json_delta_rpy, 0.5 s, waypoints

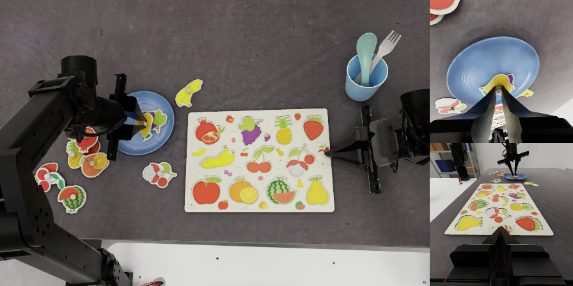R 266 -111 13, -3 92 -39, 100 3 -1, 0. L 329 279 31, 20 -34 -92, 96 -10 24, 11. Camera -3 1 842, 33 14 -93, 4 -99 -13

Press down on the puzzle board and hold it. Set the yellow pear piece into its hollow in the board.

{"right": {"position": {"x": -0.5, "y": -1.6, "z": -8.7}, "rotation": {"roll": -1.4, "pitch": 0.2, "yaw": -0.4}}, "left": {"position": {"x": -3.5, "y": 3.5, "z": 17.8}, "rotation": {"roll": 2.7, "pitch": 1.9, "yaw": 0.3}, "grip": 0.00}}
